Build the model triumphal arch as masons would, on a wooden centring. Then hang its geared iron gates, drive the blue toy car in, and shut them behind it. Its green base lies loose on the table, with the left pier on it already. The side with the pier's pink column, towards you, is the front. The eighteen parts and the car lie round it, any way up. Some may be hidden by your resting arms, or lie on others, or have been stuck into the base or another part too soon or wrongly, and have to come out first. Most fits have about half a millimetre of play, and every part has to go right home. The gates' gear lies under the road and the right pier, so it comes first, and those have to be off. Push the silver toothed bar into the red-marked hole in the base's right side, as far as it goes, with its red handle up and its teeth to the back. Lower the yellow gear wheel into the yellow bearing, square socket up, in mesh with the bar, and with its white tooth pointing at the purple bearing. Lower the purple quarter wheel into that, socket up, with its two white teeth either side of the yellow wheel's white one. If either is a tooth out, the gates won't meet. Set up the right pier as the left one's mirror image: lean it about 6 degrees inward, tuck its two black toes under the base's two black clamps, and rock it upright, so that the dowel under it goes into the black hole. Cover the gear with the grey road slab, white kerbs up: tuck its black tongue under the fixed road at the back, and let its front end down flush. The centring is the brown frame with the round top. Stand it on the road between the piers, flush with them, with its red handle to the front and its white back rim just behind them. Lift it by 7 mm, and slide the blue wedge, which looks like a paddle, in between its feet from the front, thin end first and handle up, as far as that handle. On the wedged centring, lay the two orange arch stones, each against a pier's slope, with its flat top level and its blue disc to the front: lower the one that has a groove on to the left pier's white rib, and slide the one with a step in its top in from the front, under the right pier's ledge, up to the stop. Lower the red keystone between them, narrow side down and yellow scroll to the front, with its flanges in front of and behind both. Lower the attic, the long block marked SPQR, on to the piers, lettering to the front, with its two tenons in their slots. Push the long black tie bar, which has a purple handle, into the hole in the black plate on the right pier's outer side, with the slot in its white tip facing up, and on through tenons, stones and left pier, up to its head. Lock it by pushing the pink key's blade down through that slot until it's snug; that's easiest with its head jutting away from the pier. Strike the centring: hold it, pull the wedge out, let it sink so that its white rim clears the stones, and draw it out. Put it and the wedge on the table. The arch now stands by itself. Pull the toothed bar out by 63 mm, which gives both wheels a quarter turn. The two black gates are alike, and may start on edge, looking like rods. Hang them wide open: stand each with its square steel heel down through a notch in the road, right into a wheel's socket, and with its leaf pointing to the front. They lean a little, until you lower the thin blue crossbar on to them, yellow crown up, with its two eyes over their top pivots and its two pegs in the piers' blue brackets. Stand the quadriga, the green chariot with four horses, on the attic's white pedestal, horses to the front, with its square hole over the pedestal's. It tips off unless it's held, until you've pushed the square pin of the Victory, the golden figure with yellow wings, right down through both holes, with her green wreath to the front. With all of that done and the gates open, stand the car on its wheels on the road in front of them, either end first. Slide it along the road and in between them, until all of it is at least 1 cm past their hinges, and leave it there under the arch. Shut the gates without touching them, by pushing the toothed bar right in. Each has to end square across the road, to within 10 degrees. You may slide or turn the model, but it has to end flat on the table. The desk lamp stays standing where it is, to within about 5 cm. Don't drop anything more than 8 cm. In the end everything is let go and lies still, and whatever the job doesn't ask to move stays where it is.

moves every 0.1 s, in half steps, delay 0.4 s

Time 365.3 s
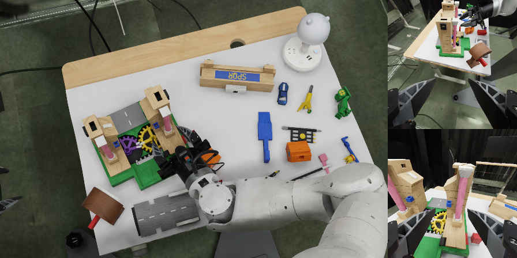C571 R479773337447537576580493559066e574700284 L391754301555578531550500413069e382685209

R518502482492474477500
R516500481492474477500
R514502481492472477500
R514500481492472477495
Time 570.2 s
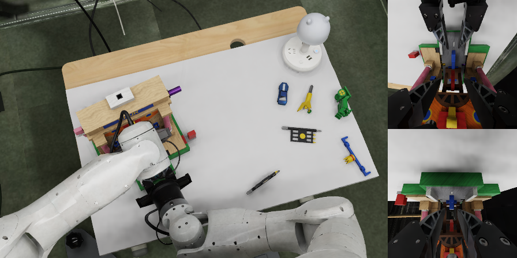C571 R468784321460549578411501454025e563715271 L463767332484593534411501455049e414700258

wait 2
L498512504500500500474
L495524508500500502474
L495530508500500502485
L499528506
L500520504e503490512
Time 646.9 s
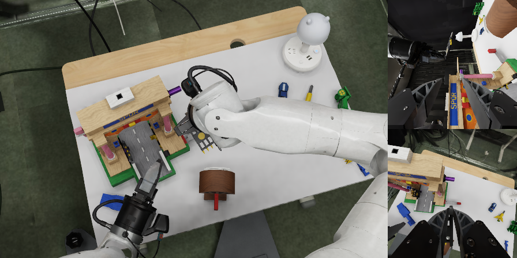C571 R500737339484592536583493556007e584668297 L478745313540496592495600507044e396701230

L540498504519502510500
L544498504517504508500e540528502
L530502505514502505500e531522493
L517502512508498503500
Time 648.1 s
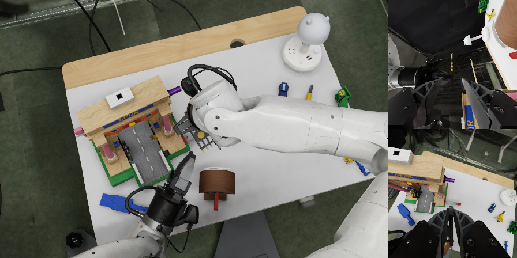C571 R499736339484592536583493556008e584667297 L496744318545476586484592534044e412712236

R502500502
hold
hold
hold
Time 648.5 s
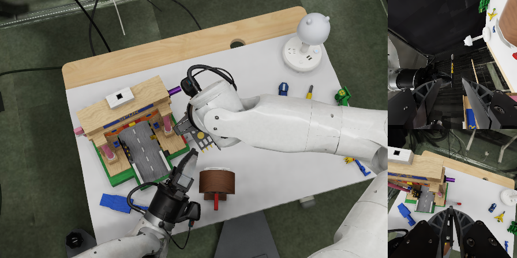C571 R499736339483592536583493556008e584666297 L497743319546475586483592535044e413713235

L507496513502500500476
L512490525500500500476
L513486531500500498486
L513486529
L508492519
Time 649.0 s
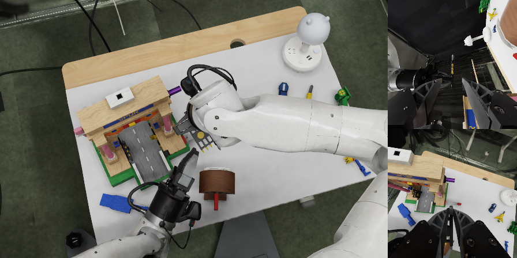C571 R499736339483592536583493556008e584666297 L498743320546475585483592536034e414713236

L506494517e506504497
L506496517e509506495
L505496515
L505498513
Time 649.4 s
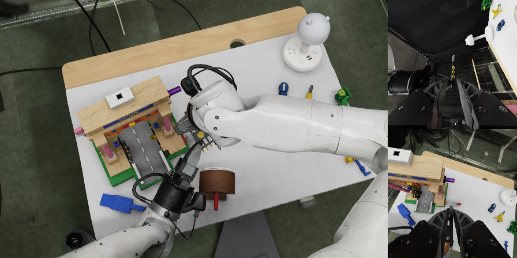C571 R499736339484592536583493556008e584666297 L500741325545475585484592536020e416713238

L503500506
L503496508
L505496511
L507496513
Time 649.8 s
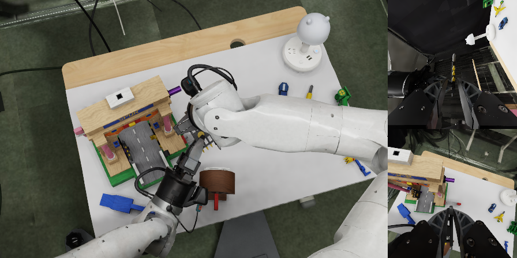C571 R499736339484592536583493556008e584666297 L502740328545475585484592536020e418714239

L503498508498500500480
L500500502498500500480
L500498500500500500493
L500498500500500500495
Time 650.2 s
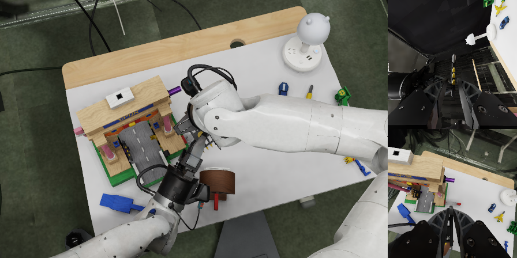C571 R499736339484592536583493556008e584666297 L503740330545475585484592536020e419714240

L500498500500500500495
L500498498500500500495
Le501504492
hold
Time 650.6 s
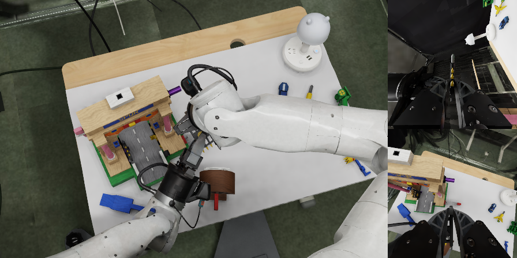C571 R499736339484592536583493556008e584666297 L503740331545476586484592535006e419714240

hold
hold
hold
R500500500500500500514
R500500500500500500513
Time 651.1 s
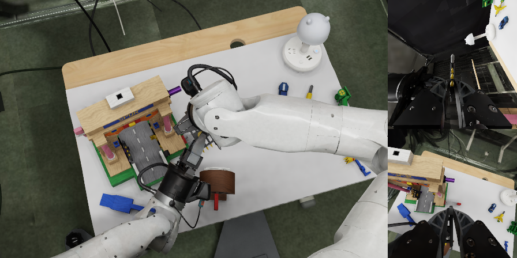C571 R499736339484592536583493556007e584666297 L503740331545476586483592535006e419714239

R500500500502500500510
hold
hold
hold
hold
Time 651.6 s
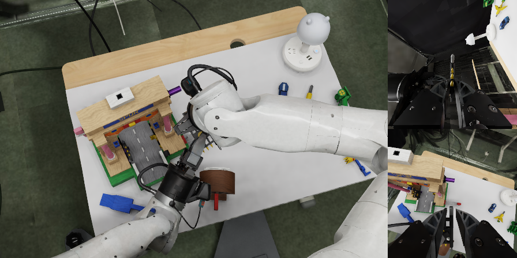C571 R499736339483592536583493556019e584666297 L503739330545475586484592535006e419714239

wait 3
R503484494
R505468488
R516448481500496500500
R528438477498494496500
R547474486499488490506
R557512497497480486506
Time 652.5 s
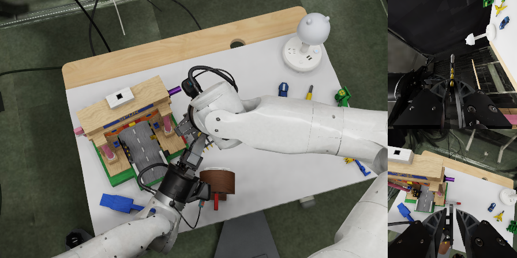C571 R500735338484592536583493556019e585665297 L503739330545475586484592535006e419714239

R559532496495482485500
R559534496495482487505
R563538492493480485505
R559536492493484485500e520478482
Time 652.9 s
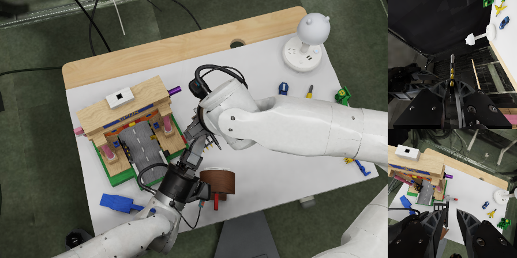C571 R506728334486593534577489563023e590661293 L503739330545475586484592535006e419714239

R559538494493482485505e511446493
R560524508498478484505
R552506519503482486500
R551510517501482488505
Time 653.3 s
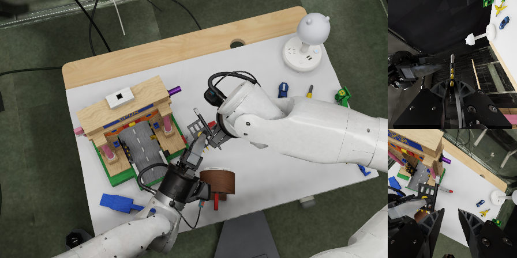C571 R518736332491596528565484574029e595660288 L503740330545475586484592535006e419714239

R558522507497480486505
R554520507499482486500
R552520507499482486506
R558530499495480485505
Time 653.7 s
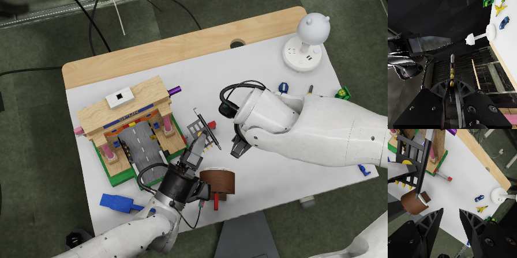C571 R530744330498597523552481584034e597652287 L503740330545475586484592535006e419714239

R554528499495482485500
R554528501495482485505e487470509
R558532499495478485505e482464516
R553520509500480484500
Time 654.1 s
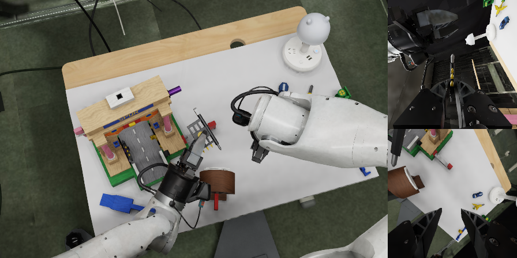C571 R541750330505598521536479591041e597647286 L503740330545475586484592535006e419714239

R549522509499480486500
R556532501496478484500
R556530499496480484500e474480524
R554530499495480485500e471482525
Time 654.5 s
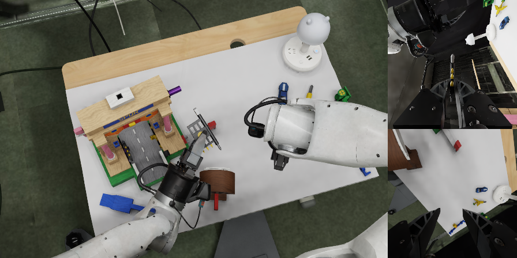C571 R553757328512598518520480596047e596644287 L503740330545475586484592535006e419714239

R558530501496476484500
R554528501496480484500
R557532497496480484500
R561536496494478481500
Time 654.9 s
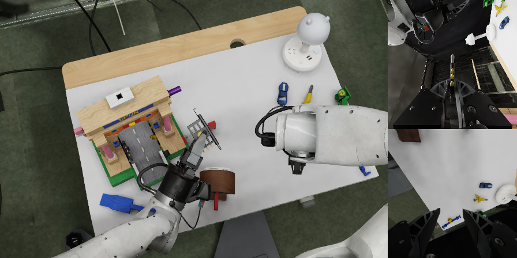C571 R564764328519596518504481598047e592641290 L503740330545475586484592535006e419714239

R557534491494480483500
R555534493496480484500
R561536494496478484500
R557534493494480483500
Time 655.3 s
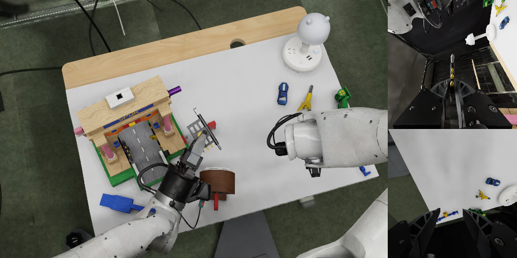C571 R576770328527594519487484598047e588641294 L503740330545475586484592535006e419714239

R557534495494480483500
R553534497495480485500
R549530493495482487500
R535522495495486489500
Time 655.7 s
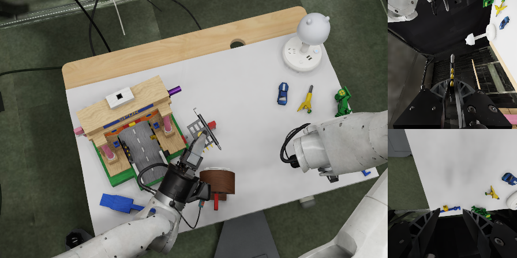C571 R587777326535592520471490595047e584644298 L503740330545475586484592535006e419714239

R524522500499492494500
R518522506500496496500
R516520504498498496500
R512516503
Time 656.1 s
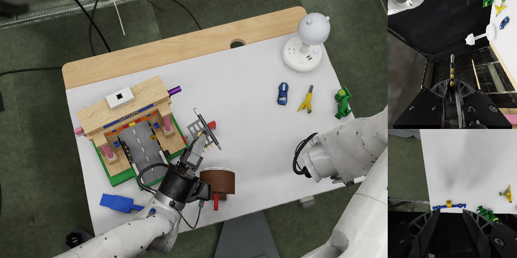C571 R597783326540589522459496591047e581649301 L503740330545475586484592535006e419714239

R508512503498496498500e502514498
R508510503
R510510501
R510510501
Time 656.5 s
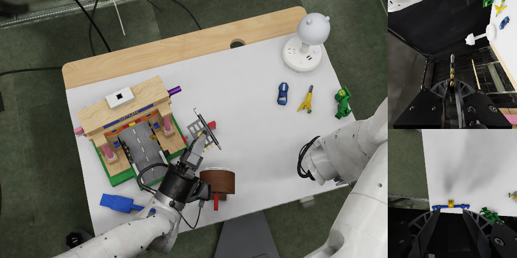C571 R601787326542588523456498590047e580653302 L503740330545475586484592535006e419714239

R508508503500498498500
R506506503
R502502502
R500500504
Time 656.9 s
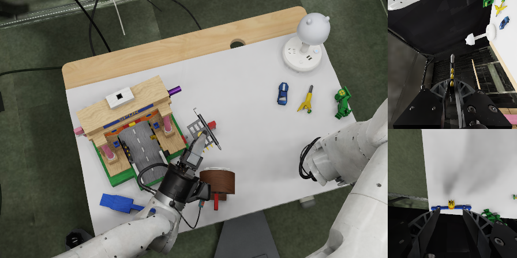C571 R602789326542588523454499589047e580655301 L503740330545475586484592535006e419714239

R497500506
R497500506
R497498506
R500498504
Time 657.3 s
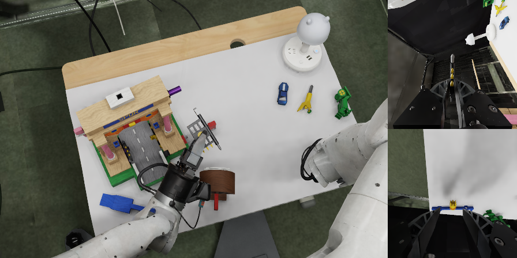C571 R603790326543588523454499589047e580657301 L503740330545475586484592535006e418714239

R500498504
R500498504
R498500504
R498500504
hold
R500498504
R500498504
L474490494
L451480487
L437472484
L437468484
L435468484
L459476490
L459476490e470484473
L447472487e461478466
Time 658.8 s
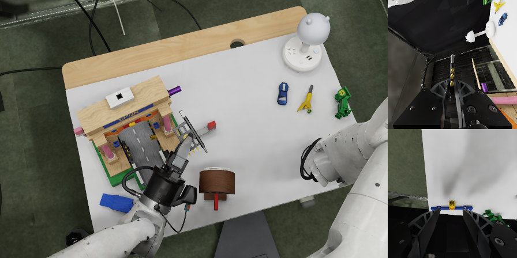C571 R603790327542587523453499588047e580657301 L493736327545476586483592535006e410711236

L431472483
L457478488
L459478488
L447472485
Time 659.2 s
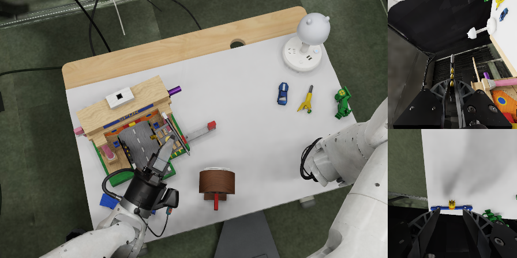C571 R603790327543587523453499588047e580656302 L481731324546476586483592535006e400705230

L437470486
L457476490
L465480493
L467482493
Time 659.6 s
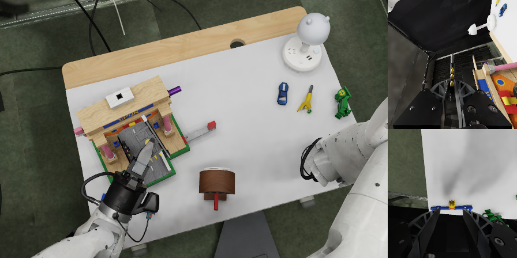C571 R603790327543587523453499588047e580656302 L472728322546476586484592535006e394701225

L467482493
L474484494
L480486496
L484488498
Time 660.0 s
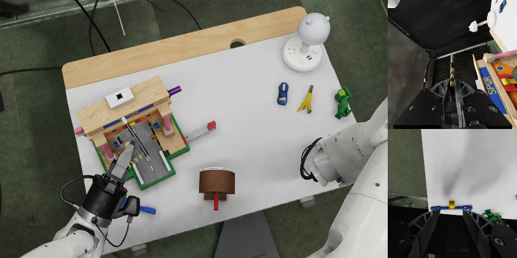C571 R603790327543587523453499588047e580656302 L462723319545476586484592534006e388694220

L486490499
L488490497
L488490497
L488490497
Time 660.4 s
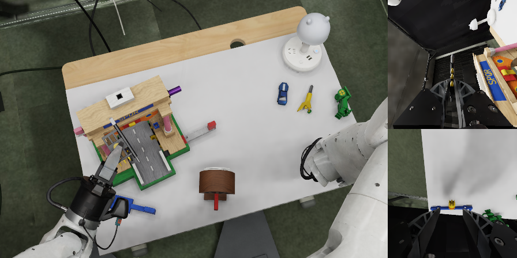C571 R603790327543587523453499588047e580656302 L458722318545476586484592534006e386691218

L492492499
L496494502
L500494502
L500496502
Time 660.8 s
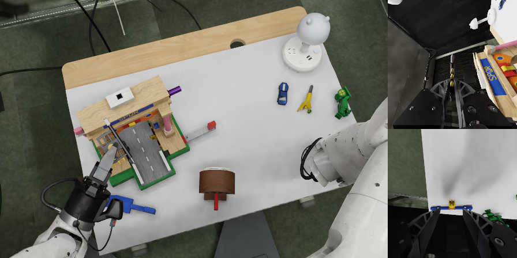C571 R603790327543587523453499588047e580656302 L455721317545476586484592535006e385689217

L500496502
L500496502
L500496500
L500496500
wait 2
L500496502500500498495e502502500
L495496508499498492495e502504500
L493496511495494485495e504508502
L490496517492492481495e506510501
L486492521490490475495e508514499
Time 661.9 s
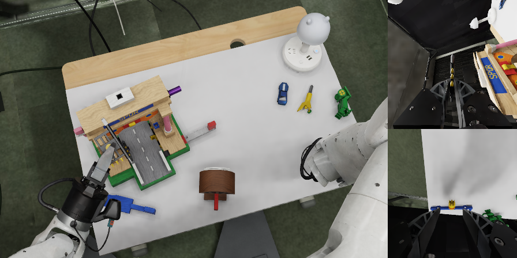C571 R603790327543587523453499588047e580656302 L455720317545476586484592535006e384689216

L480492524491488469495e510516499
L477494526489488465495e512520499
L473498528486486460495e514520499
L467500527486484454495e514522497
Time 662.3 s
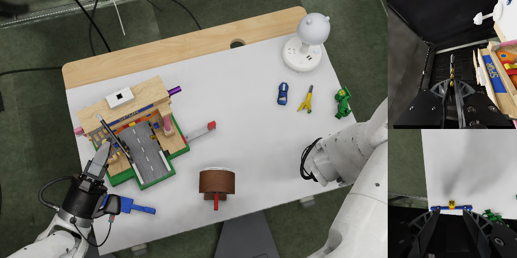C571 R603790327543587523453499588047e580656302 L452719320538475589493595530006e385690216

L466506525487482451495e518524498
L460512524485480448495e518526496
L460518520483480446495e519526494
L458524516483478444495e521526492
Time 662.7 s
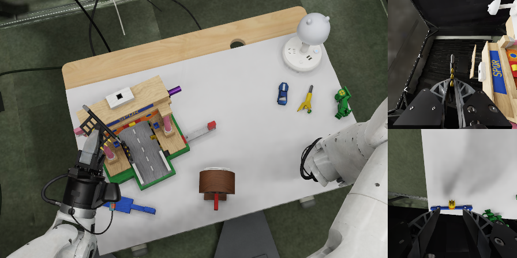C571 R603790327543587523453499588047e580656302 L446718326521475594516596522006e387694216

L459534510483476442495e523526492
L459540506483476442495e523526492
L462546500485474442495e523526490
L466552495485474442495e525526490
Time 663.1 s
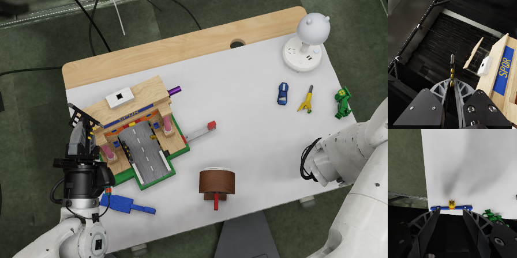C571 R603790327543587523453499588047e580656302 L436722331498483599549586515006e391699215

L473558487483476444495e525524488
L477558484485474446495e523522486
L484558480485474448495e523520488
L492558477484476452495e523518488
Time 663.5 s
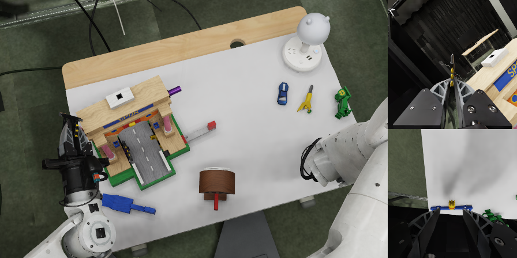C571 R603790327543587523453499588047e580656302 L427731332476501597578560519006e395703214

L494554475488478457495e521516488
L500552476488480461495e519514488
L502546476487482465495e517512490
L506536478491484469495e515510491
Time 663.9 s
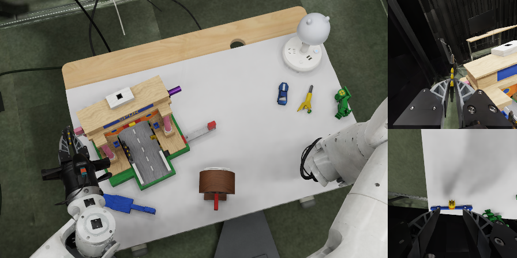C571 R603790327543587523453499588047e580656302 L422744328463524590591530529006e400708211

L508530481494488477495e513508493
L507522487496492484495e511506495
L505514492497494490495e506504497
L502504496e504502498
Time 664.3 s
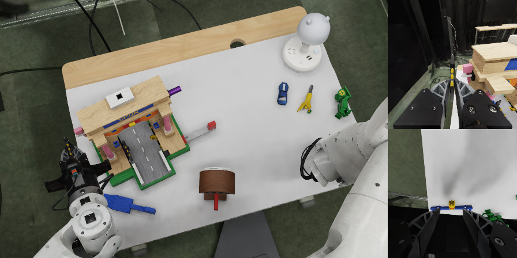C571 R603790327543587523453499588047e580656302 L422754323460543581591508540006e403710209

hold
hold
hold
hold
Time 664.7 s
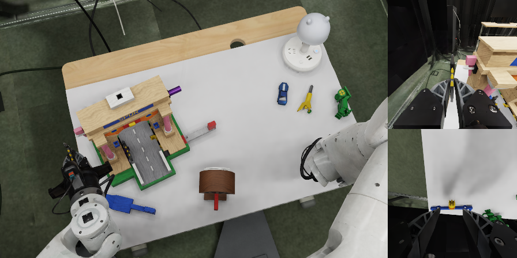C571 R603790327543587523453499588047e580656302 L423758321460549578589500545006e405711208

L523508486
L545518470
L564530464
L565530466
L565532468
L544522478
L547524492
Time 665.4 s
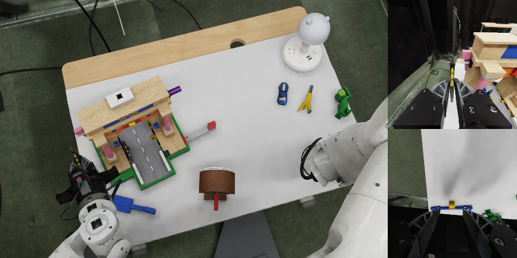C571 R603790327543587523453499588047e580656302 L428759317460549578589500546006e408713207

L556526503
L572532505
L544520502
L541518516e545516510
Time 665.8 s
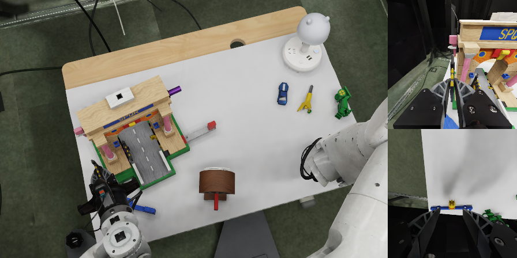C571 R603790327543587523453499588047e580656302 L439764313460549578589500546006e414716206

L547520533e560520524
L561526538
L538518528
L535514533
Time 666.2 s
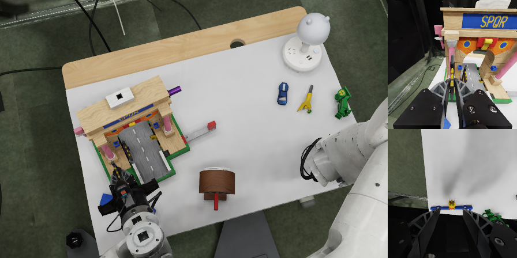C571 R603790327543587523453499588047e580656302 L450769314461549578589499546006e423720209

L540518544
L551518555
L531512535
L525510534
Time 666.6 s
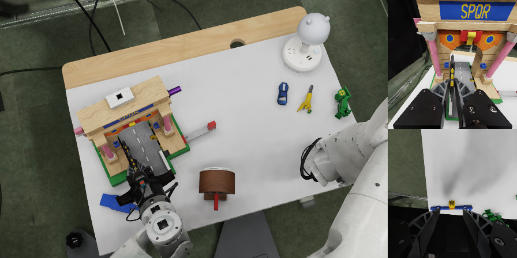C571 R603790327543587523453499588047e580656302 L459773320460550577589499546006e433723215

L526514539
L528510539
L513512533
L503512530
